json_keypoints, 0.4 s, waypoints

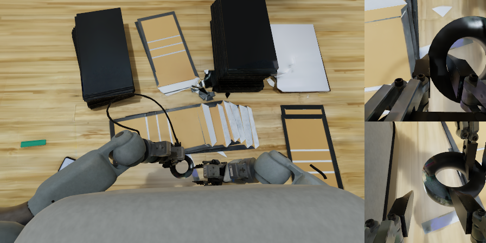R 123 -47 170, 0 69 -72, 100 0 -1, 46. L 195 -5 138, 1 -54 -84, -100 0 0, 20. Camera 96 24 946, 30 -4 -95, -4 -100 3
{"right": {"points": [123.2, -129.9, 256.7, 89.9, -46.6, 170.4, 155.5, -46.7, 169.9]}, "left": {"points": [194.1, 60.2, 238.7, 174.7, -4.6, 137.6, 214.8, -4.4, 137.7]}}

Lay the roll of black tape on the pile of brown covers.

{"right": {"points": [123.0, -129.6, 256.9, 90.3, -46.2, 170.7, 155.1, -46.4, 170.2]}, "left": {"points": [196.1, 51.1, 238.3, 186.1, -14.5, 137.8, 206.1, -14.6, 137.9]}}
